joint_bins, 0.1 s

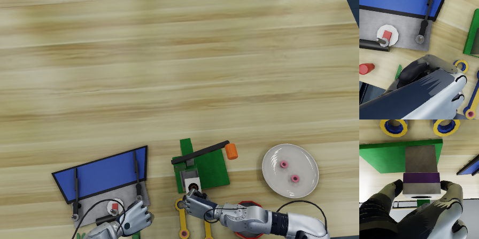R joints -44 -53 70 -32 -92 -8 14, 246 8 110, 72 8 -69, -7 100 4, 46, tips 15 67 138, 16 126 135, -1 78 86, -15 79 84, -29 84 78. L joints -13 117 -54 -38 53 -3 32, 191 173 135, 29 5 -96, 37 -93 6, 28, tips -6 79 133, -8 120 132, 4 82 83, 18 84 81, 32 88 73. Camera 71 45 1030, 43 0 -90, -5 -100 -2

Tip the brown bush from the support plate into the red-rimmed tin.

125 126 132 126 131 133 129 0 128 128 128 128 128 128 128 128 128 128 128 128 128 128 128 128 128 128 128 128 128 128 88 128 128 128 128 128 128 128 128 128 128 128 128 128 128 128
